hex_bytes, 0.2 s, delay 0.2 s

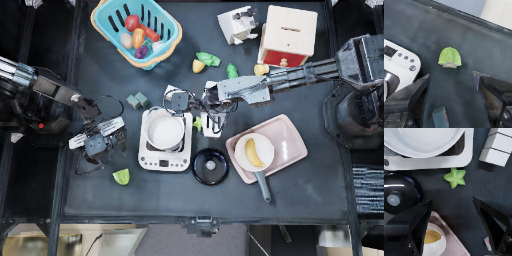R 36 916 280, -16 99 1, 7 0 100, 61. L -231 926 167, 27 76 -58, -90 -1 -44, 61. Camera 1000, -1 96 27, 100 1 0

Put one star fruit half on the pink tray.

8058007FC80080080001A800800800800800800000
